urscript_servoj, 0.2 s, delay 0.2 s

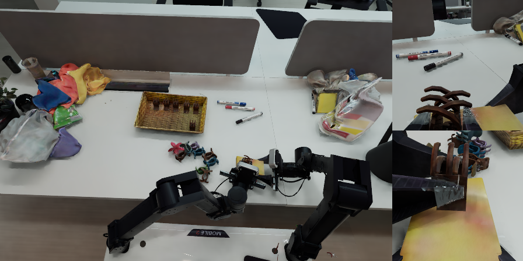R joints -10 102 46 -33 -71 -90, 286 -181 52, 15 93 -33, 99 -17 -3, 60. L joints -72 133 64 73 -56 8, 292 -140 87, 96 -28 -2, -28 -96 -4, 19. Camera -113 45 896, 56 2 -83, 5 -100 1
servoj([-0.1713, 1.7843, 0.7949, -0.5714, -1.2474, -1.5736]) # right
rq_move(80) # right
servoj([-1.2651, 2.3150, 1.1146, 1.2743, -0.9782, 0.1355]) # left
rq_move(199) # left

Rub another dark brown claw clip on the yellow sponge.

rq_move(194) # right
servoj([-1.2635, 2.3192, 1.1171, 1.2918, -0.9856, 0.1311]) # left
rq_move(109) # left
